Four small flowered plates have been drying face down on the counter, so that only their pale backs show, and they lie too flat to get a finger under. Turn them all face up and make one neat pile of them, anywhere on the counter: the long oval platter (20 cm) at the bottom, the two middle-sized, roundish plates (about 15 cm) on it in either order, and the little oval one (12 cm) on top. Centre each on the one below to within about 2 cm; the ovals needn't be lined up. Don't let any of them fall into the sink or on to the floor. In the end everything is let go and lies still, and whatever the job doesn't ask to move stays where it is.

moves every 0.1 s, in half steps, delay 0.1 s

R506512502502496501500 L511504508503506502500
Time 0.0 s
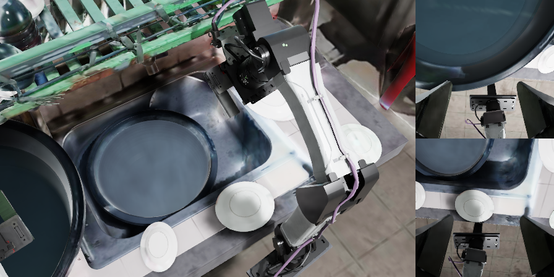C558 R517681387471588539581500559087 L408682305473589537580499560087

R512522501505492503500 L522508518505510506500
R524552514505490503500 L550514537511522512500
R530566526508488506500 L573510556521532519500
R535586544513484506500 L594512575529542525500
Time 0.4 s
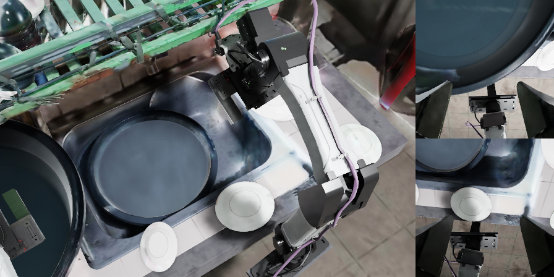C558 R522691388473590535580501560087 L416687309477588541587500550087

R538604558513480506500 L599512589534546529500
R537630570508478506500 L601516603537548528500
R537644580504476505500 L598516610540546526500
R534638587507476505500 L596514614544544524500
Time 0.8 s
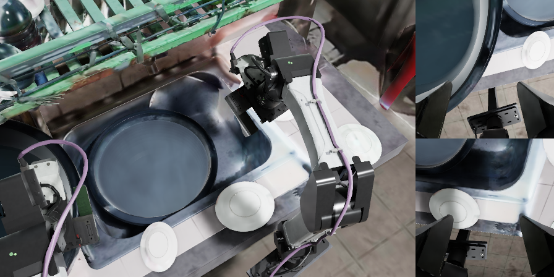C558 R531713394472591530577503563087 L436694321485580557598505519087

R535632590507476505500 L598508615547542523500
R533590616515478506500 L602502620551542521500
R532552647524478507500 L605498622553544518500
R529532662520480507500 L606496623556544515500
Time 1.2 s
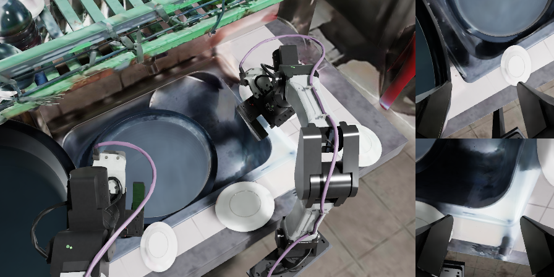C558 R538733406470592526573505568087 L453702333495572570599511495087

R527518670517482504500 L608494625556546515500
R521516661512484504500 L613498628555548512495
R519522647507484505500 L619498627555550512495
R511528613501488506500 L626494627559552507500
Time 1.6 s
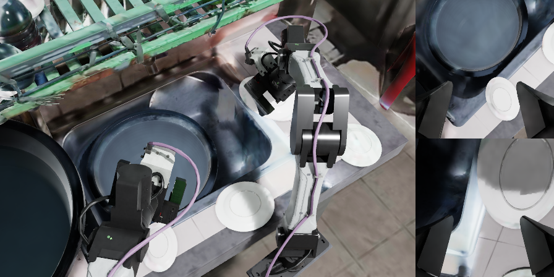C558 R544739433469590531569499573087 L470709349511558581594519473084

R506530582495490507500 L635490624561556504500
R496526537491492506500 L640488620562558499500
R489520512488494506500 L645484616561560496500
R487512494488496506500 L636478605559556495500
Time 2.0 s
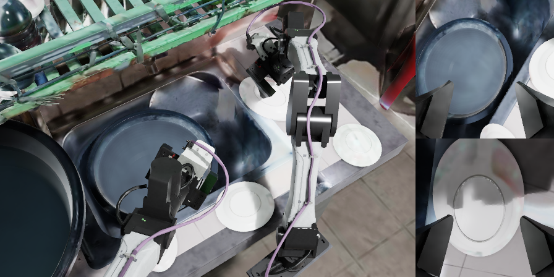C558 R546743450468588534566495575087 L489717366530544585585529455083

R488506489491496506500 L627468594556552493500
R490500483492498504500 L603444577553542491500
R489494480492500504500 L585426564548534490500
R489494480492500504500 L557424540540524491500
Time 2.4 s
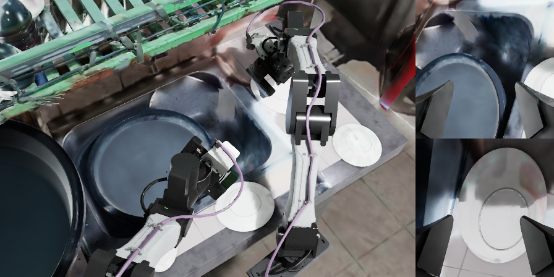C558 R546744451468589533566496575087 L503725377548532582574535443083

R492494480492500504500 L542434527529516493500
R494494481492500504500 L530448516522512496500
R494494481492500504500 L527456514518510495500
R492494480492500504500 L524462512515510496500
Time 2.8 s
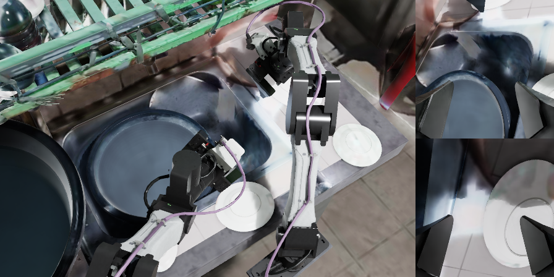C558 R546744451468589533566496575087 L507720380553524582572539442083

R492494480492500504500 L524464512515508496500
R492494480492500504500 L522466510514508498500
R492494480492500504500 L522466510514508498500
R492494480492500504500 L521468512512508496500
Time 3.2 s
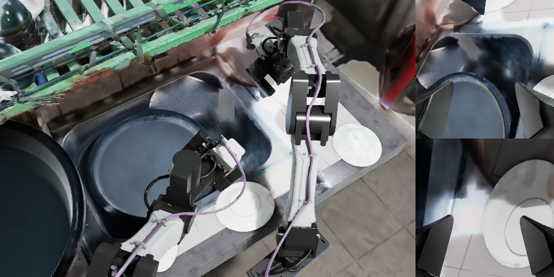C558 R546744451468589533566496575087 L507720380553523582572539442083

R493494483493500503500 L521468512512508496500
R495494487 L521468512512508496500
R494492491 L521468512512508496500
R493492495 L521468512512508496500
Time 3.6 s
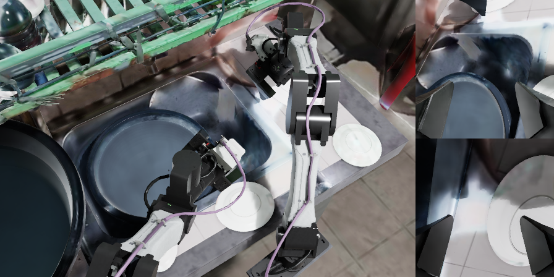C558 R546744449468590530566498575087 L507719380553523581572539442083

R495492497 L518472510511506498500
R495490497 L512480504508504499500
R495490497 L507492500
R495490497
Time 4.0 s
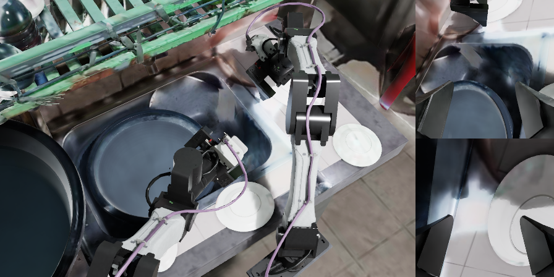C558 R546744449468590530566499575087 L510716382556518581571541442083

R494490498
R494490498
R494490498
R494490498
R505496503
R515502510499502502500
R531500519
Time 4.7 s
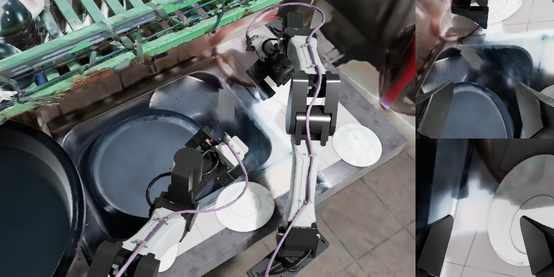C558 R546744449468590530566499575087 L510715382556517581570541442083

R544498528499504502500
R565506533497506500500
R574518530493506500500
R569524524493504500500
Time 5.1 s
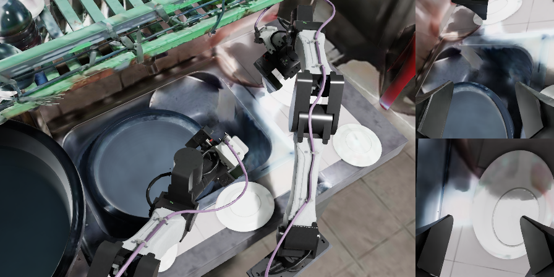C558 R553741454469589533569497573087 L510715382556517581570541442083

R561524518492502501500
R541522507490500500500
R528520505492498501500
R512522496492498501500
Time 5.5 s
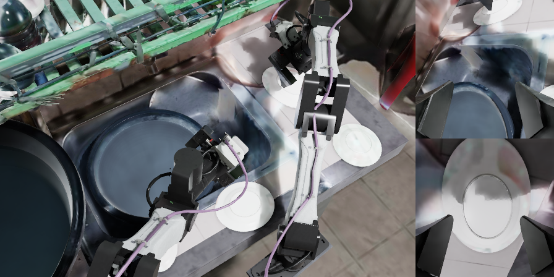C558 R563742459471589534571497570087 L510715382556517581570541442083

R505522493493498503500
R499514494
R497506498498500503500
R497506498
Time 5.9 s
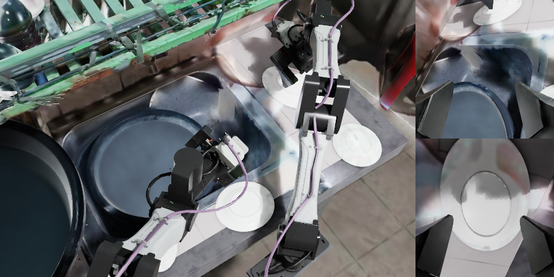C558 R563742458471590532571498570087 L510715382556517581570541442083

R498506499
R498506499
R498506499
R498506499
R498506499
R498506499
R498506499
R498506499
R498506499
R498506499
R498506499
R498506499
R503518500
R507528497
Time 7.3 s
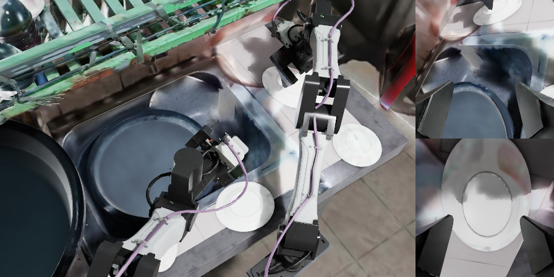C558 R563742458470590533571498570087 L510715382556517581570541442083

R508540499496500502500
R510542502
R511540512
R508550513
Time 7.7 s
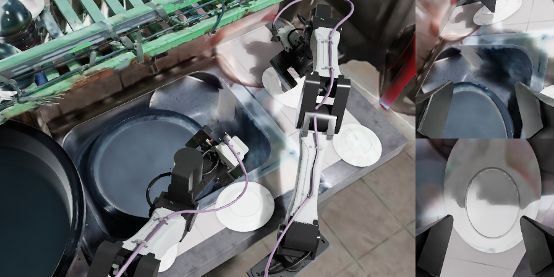C558 R563745456469590529571502570087 L510715382556517581570541442083

R506556512
R507552515
R507542515
R504536508
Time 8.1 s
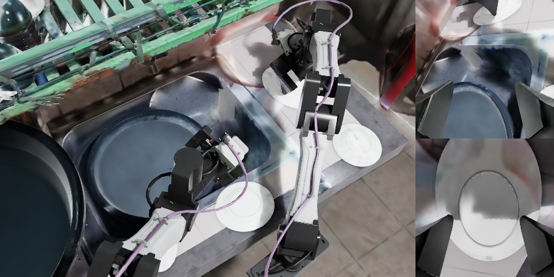C558 R564749457469590532571500570087 L510715382556518581570541442083

R500534500497498500495
R501534498496498502495
R501534498
R501534498
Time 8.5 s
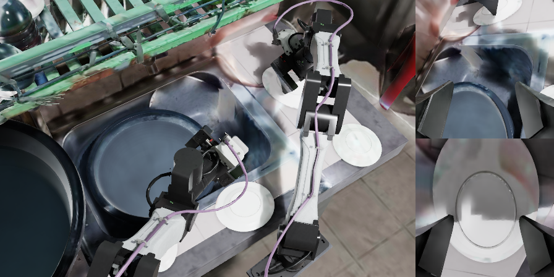C558 R564749458469589532571500570085 L510715382556518581570541442083

R501534498
R501536498
R501534498496498499493
R501534498496498499493
R500536497496498499495
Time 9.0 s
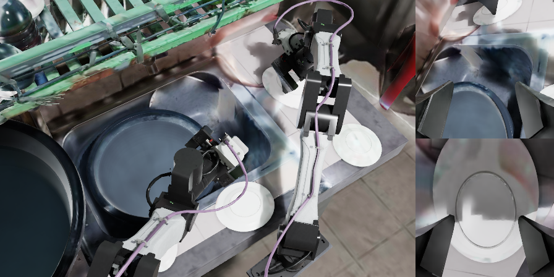C558 R564749458468589532571500570081 L510716382556518581570541442083

R501536498
R501538496
R502538497
R501538496494498498493
R501536496494498498493
R501538496494498498495
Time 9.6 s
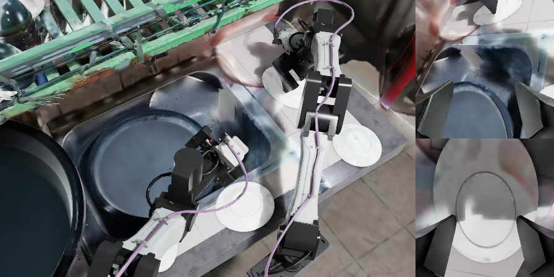C558 R564748458468589533571500570075 L510716382556518581570541442083

R502540497494500498500
R502538497494500498500
R502540497494498498500
R502540497494498498493
R502538497494498498493
R502540497494498498494
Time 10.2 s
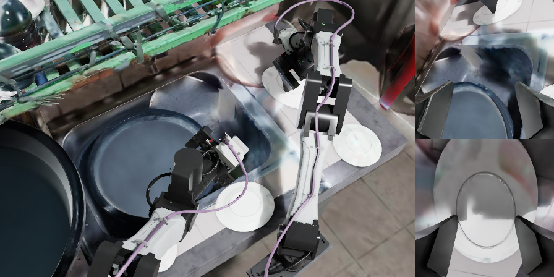C558 R564748458467589533571500570072 L510716382556518581570541442083

R503542495492500497500
R503542495494500498500
R503542495495500497500
R503542495492498497493
R502542494492498497493
R503542495492498497494
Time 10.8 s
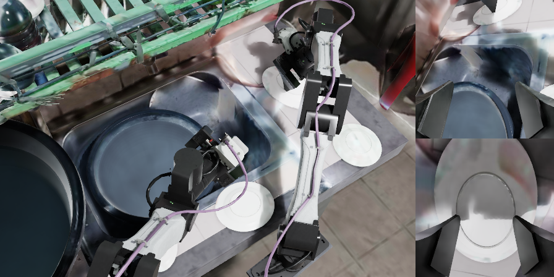C558 R564748458467589533571500570068 L510716382556518581570541442083

R504542498495500497494
R504542498495500497494
R503542495493500495489
R503542495492498497490
R505542493492500497490
R506542495492500497490
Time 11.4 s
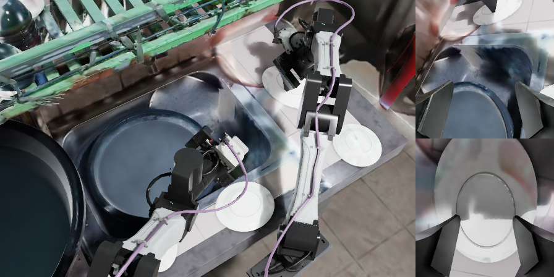C558 R564748458467589533571500570068 L510716382556518581570541442083

R505542496493500495490
R501516496493498495490
R501490496493498495490
R503470495495502494490
R504452491496504495490
R504446476496520495490
R506444463495534494490
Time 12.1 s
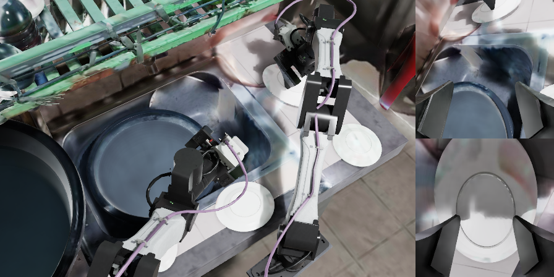C558 R564745457467589531572503569068 L510716382556518581570541442083

R508442440496558492490
R512428438505578489490
R516428438511594488490 L508502506509504509500
R522432452518602485490 L516506511517506517500
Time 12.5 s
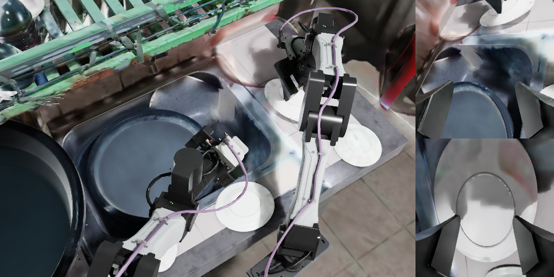C558 R563743441475593526587510548068 L510716382556518581570542442083

R523442457516608484490 L536514525541510539500
R519448455513610485490 L551512538560514557500
R510436454509612487490 L568508553587514575500
R504426449505612489490 L573492566606514586500
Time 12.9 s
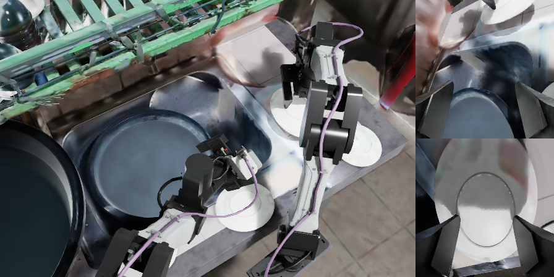C558 R563738428493595530600507502068 L517725383560519578555561443083

R497414452503604492490 L577466568611508582500
R493416444496596495490 L575448560608504576500
R493432447493576495490 L566434541589498558500
R499438460495560494490 L559432527571494542500
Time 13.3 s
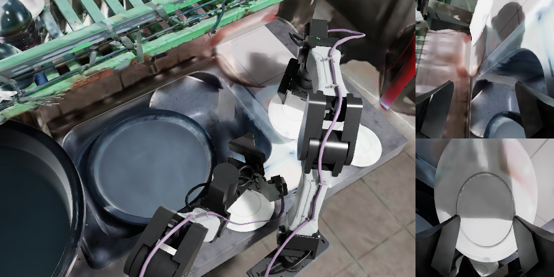C558 R560729419508596525588505453068 L533731391565509575513596477083

R505446479501540491490 L539438518549490527500
R511452491507524490490 L525448517536490518500
R511458498508514489490 L505460518523488509500
R513460502510508490490 L493468520517488504500
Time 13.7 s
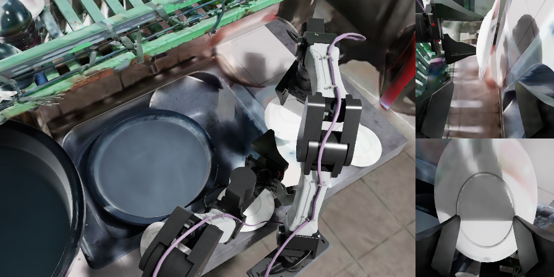C558 R558727417510597520581504441068 L540727391565504576501600493083

R514460505511506488490 L491472520512490501500
R513460506511504488490 L493474517510492500500
R514460508511504488490 L495474518508492499500
R514460508511504488490 L495474518508492499500
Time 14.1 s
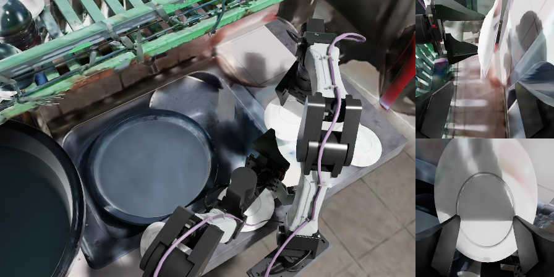C558 R558727416510598519580503440068 L540727391564504576499600496083

R514462508511504488490 L495474518507492497500
R514462508511504488490 L493476517507492497500
R514462508511504488490 L494476515507492497500
R515462506511504488490 L494476515507492497500
R514462508511504488490 L494476515507492497500
R514462508511502488490 L494476515507492497500
R514464508511502488490 L494478515507492497500
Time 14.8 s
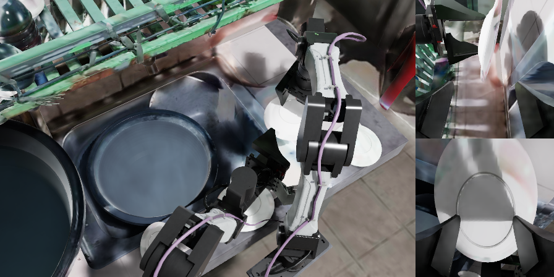C558 R558727416510598519579504439068 L540726391564504577498600496083

R514462508511502488490 L495480514507494497500
R514462508511502488490 L496488509504496498500
R514464508511502488490 L497494508
R514462508512502486490 L498494506
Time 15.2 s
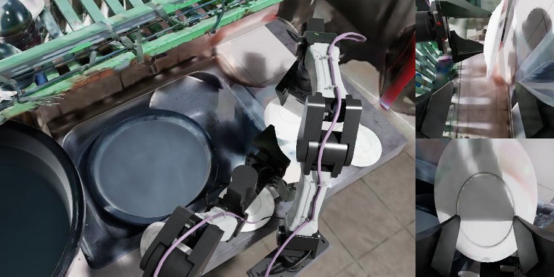C558 R558727416510598519579504439068 L539725392562502578499600498083

R514464508511502488490 L498492506
R514464508511502488490 L498492506
R514462508511502488490 L498492506
R514462508511502488490 L498492506
R514462508511502488490 L497492505
R514464508511502488490 L498492506
R514464508511502488490 L497492505
R513466506511502488490 L497492505
R509470504510502490490 L498494503
R509472504509502491490 L498494503
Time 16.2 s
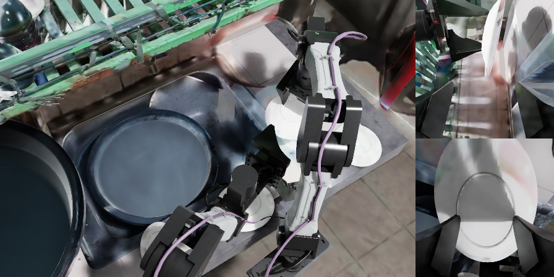C558 R559726416512597520579503439068 L539725393562502578499600498083

R508474506509502491490 L497494505
R509474504509502491490 L498494503
R509474504509502491490 L498494503
R508474506507502493490 L498494503
R508476506507502493490 L498494503
R508476506507502493490 L498494503
R508476506507502493490 L498494503
R508476506507502493490 L498496503
R508476506507502493490
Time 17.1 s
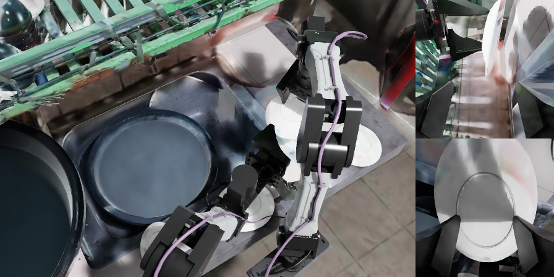C558 R559725416513597521579503439068 L539724393562501578500600499083

R508476506507502493490
R508476506507502493490
R508478503507502493490
R504484501506502495490
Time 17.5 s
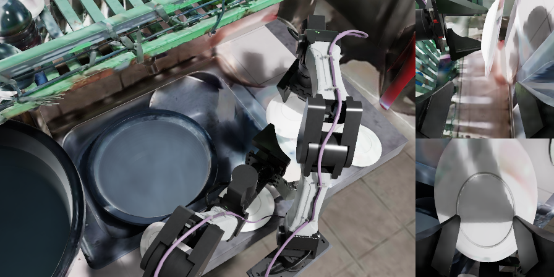C558 R560723417514596523579503439068 L539724393562501578500600499083

R503492500
hold
hold
hold
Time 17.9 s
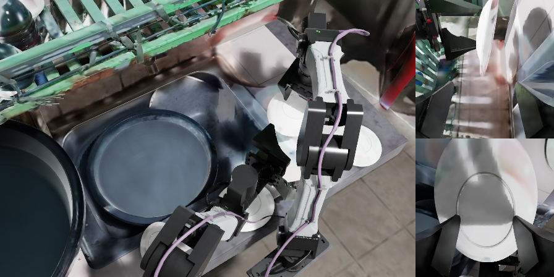C558 R560722417516596524579503438068 L539724393562501578500600499083

L504498505
L508496510
L515494520
L522498528
L526504533495500504500
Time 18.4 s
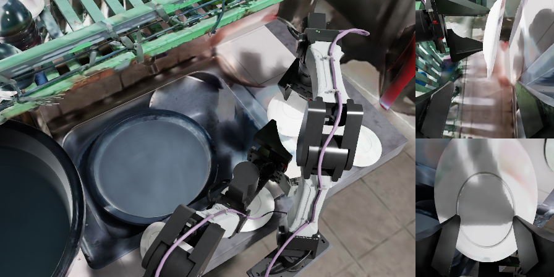C558 R560722417516596524579502438068 L541720396562496578502600503083

L528514534491500506500
L523522526490500508500
L519528518487500508500
R500504497 L511532508487500508500
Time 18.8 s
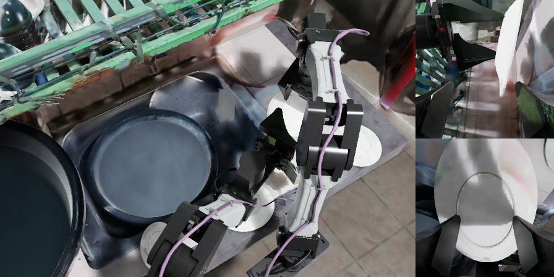C558 R560722417516596524579502438068 L544717401562494579503600505083

R500504497 L509532501488500506500
L507530497490500508500
L507528497491502506500
L507526497491502506500
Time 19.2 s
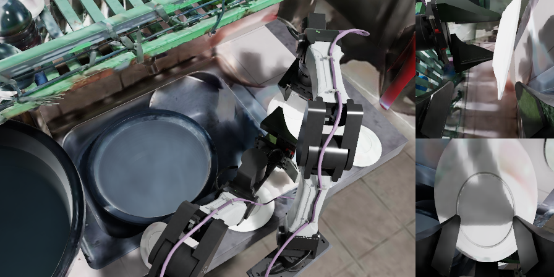C558 R560722417516596524579502438068 L544718402561496579502600503083

L508524496491502506500
L508524496491502506500
L508522496492502504500
L508522496492502504500
L508522496492502504500
L508522496492502504500
L507522497492502504500
L507522497492502504500
L507520497492502504500
L507518497493502503500
L507516497495502504500
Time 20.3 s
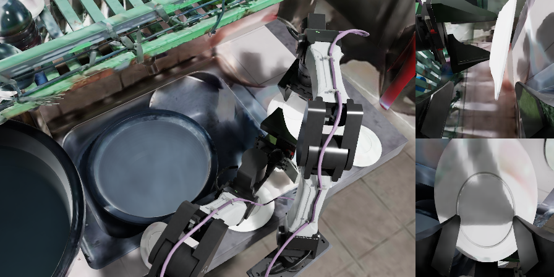C558 R560722417516596523579502438068 L544719402561498579501600502083

L508514496495502504500
L508514496495502504500
L507512497495502504500
L508512496495502504500
L508512496495502504500
L508512496495502504500
L508512496
L507512497
L508512496
L508510496
L508510496
L508510496
L507510497
L505510496
L505508496
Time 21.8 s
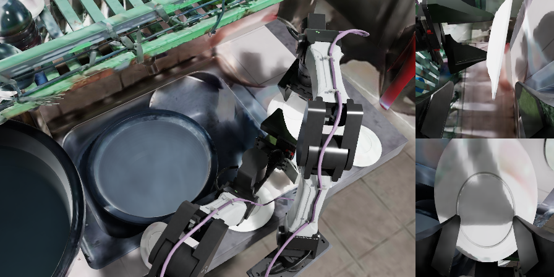C558 R560722417516596523579502438068 L545720402561499579500600501083

L505506496
L505506496
L505506496
L505504496
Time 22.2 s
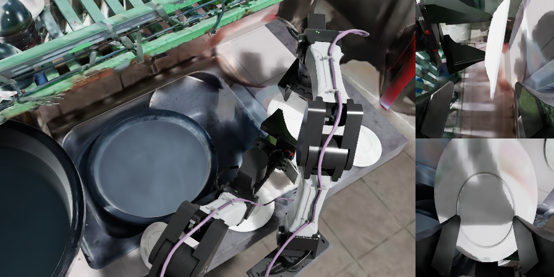C558 R560722417516596523579502438068 L545721402561500579500600500083

L504502498
hold
hold
hold
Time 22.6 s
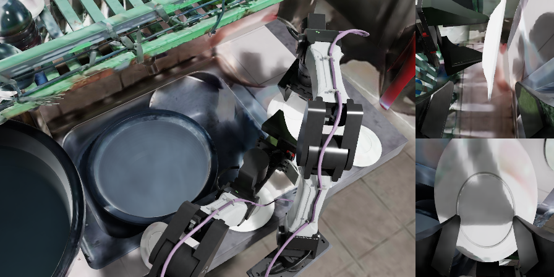C558 R560722417516596523579502438068 L545722402561501579499600499083

hold
L502502501501500498481
L500508503501500498481
L500506503501500498460
L502506501501500498460
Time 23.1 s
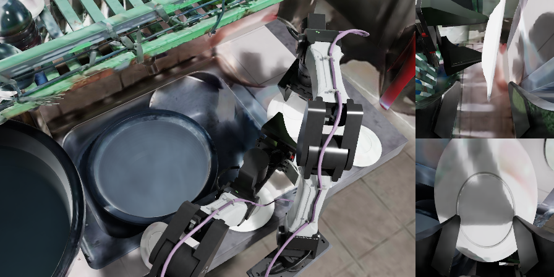C558 R560722417516596523579502438068 L545722402561501579499600499053

L500502500501500498460
L500500500501500498469
L500500500501500498480
L500496500502500497495
